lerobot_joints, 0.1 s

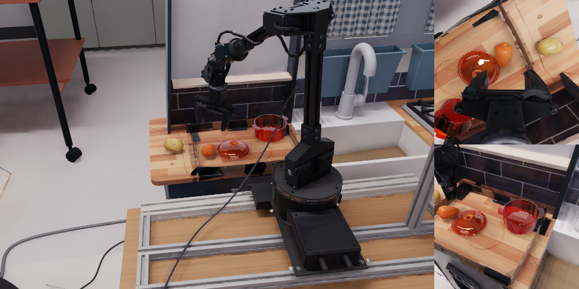R joints 28 3 29 7 50 52, 252 153 89, 6 10 -99, 45 88 12, 53. Camera -553 226 558, 83 -9 -55, -11 -99 -1
{"j1.pos": 28.2, "j2.pos": 3.1, "j3.pos": 29.1, "j4.pos": 6.8, "j5.pos": 50.3, "j6.pos": 52.1, "grip.pos": 100}

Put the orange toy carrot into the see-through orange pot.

{"j1.pos": 30.5, "j2.pos": 3.6, "j3.pos": 30.2, "j4.pos": 5.1, "j5.pos": 50.0, "j6.pos": 63.3, "grip.pos": 100}
